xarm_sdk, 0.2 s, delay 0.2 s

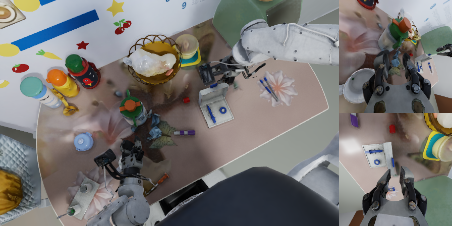R 394 -366 170, 11 22 -97, 96 -29 4, 25. L 366 43 150, 82 -43 -37, -14 -78 61, 33. Camera 213 -20 914, 22 -14 -97, -54 -84 0
right.set_servo_cartesian([394.1, -365.6, 169.7, 177.3, -14.3, 73.7])
right.set_gripper_position(175)
left.set_servo_cartesian([366.0, 43.3, 149.8, 121.6, -44.5, 38.7])
left.set_gripper_position(236)

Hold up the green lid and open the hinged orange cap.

right.set_servo_cartesian([394.0, -365.6, 169.6, 177.3, -14.3, 73.6])
right.set_gripper_position(172)
left.set_servo_cartesian([377.1, 29.7, 143.6, 125.8, -62.2, 35.8])
left.set_gripper_position(238)
